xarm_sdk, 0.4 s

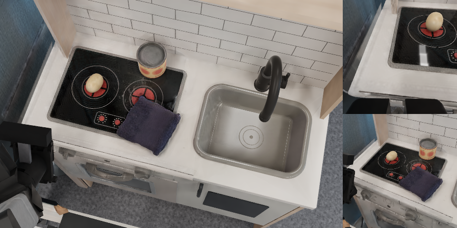R 230 138 -32, 78 8 -62, 10 -99 0, 0. Camera 61 -181 874, 34 9 -94, 25 -97 0
arm.set_servo_cartesian([230.3, 137.8, -31.9, -179.7, -51.8, 5.5])
arm.set_gripper_position(0)

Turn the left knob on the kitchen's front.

arm.set_servo_cartesian([230.0, 132.1, -36.5, -180.9, -51.0, 6.2])
